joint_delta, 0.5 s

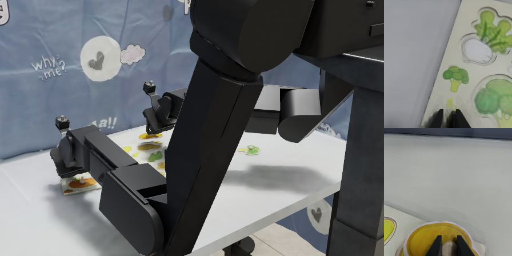R joints -37 -1 51 -66 -24 -42 48, 578 7 48, 72 5 -69, 7 -100 1, 12. L joints 16 -10 1 82 10 -3 -55, 532 274 18, 69 -1 -72, -1 -100 0, 10. Camera -411 609 510, 74 -56 -37, -60 -80 0

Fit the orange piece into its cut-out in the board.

R514490500515499498482488 L498500501494503499494501
